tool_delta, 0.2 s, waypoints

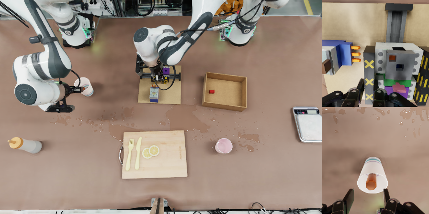R -445 874 413, -1 88 47, -100 0 -1, 51. L -5 972 528, 24 97 -4, 5 3 100, 16. Camera 1056, -1 94 34, 100 1 0

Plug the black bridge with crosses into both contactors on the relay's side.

R500500500500500500501 L499502499500500500487
